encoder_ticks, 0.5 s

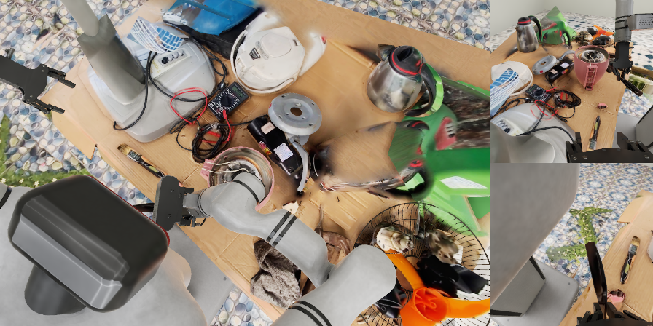R joints 54 97 -144 -103 -105 -63 139, 147 32 146, -23 43 -88, 86 51 3, 15. L joints 18 -46 94 75 40 85 -74, 199 361 285, 24 -66 -71, -94 -34 0, 59. Camera 158 -155 960, 20 14 -97, 57 -83 0
2665,3155,414,873,854,1334,3627,15,2248,1527,3123,2901,2508,3010,1210,59

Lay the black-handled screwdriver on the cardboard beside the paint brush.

2618,3318,389,962,663,1386,3804,0,2248,1527,3123,2901,2508,3010,1210,59
